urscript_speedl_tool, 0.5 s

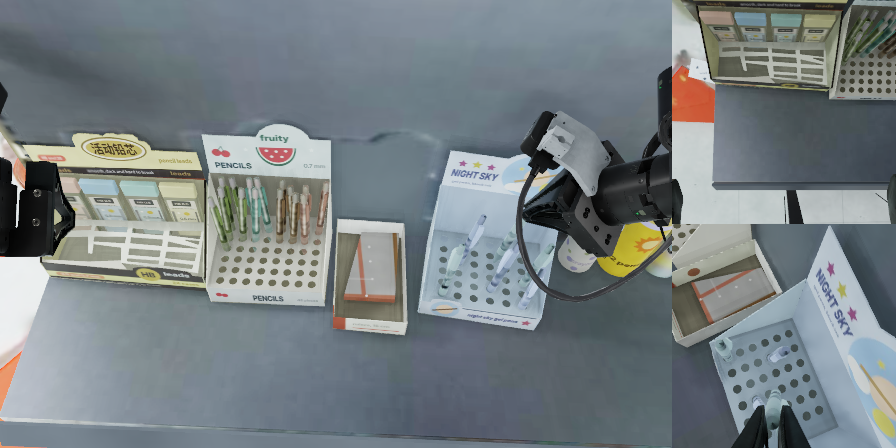R 215 513 364, -53 77 36, 50 -6 86, 9. L -272 382 265, 1 87 49, 100 -1 -1, 98. Camera 706, 0 83 56, 100 0 0

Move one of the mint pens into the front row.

speedl(in_tool([0.056, 0.008, -0.069, -0.37, 0.01, 0.56]), a=5) # right
rq_move(255) # right
speedl(in_tool([0.000, 0.000, 0.000, 0.00, 0.00, 0.00]), a=5) # left
rq_move(0) # left
